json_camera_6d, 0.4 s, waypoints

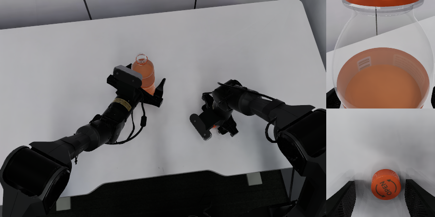R 162 43 983, 1 36 93, -56 -77 30, 53. L -49 -94 914, 41 -65 63, 89 42 -15, 99. Camera 953, 0 -35 -94
{"right": {"position": [0.162, 0.043, 0.983], "rotation": [-0.829, 0.524, -0.193, -0.559, -0.772, 0.303], "gripper": 0.053}, "left": {"position": [-0.049, -0.094, 0.914], "rotation": [0.166, -0.629, -0.759, 0.895, 0.420, -0.152], "gripper": 0.099}}

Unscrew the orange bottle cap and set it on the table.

{"right": {"position": [0.162, 0.030, 0.945], "rotation": [-0.825, 0.531, -0.195, -0.565, -0.767, 0.302], "gripper": 0.054}, "left": {"position": [-0.067, -0.066, 0.889], "rotation": [0.169, -0.635, -0.754, 0.896, 0.418, -0.151], "gripper": 0.099}}
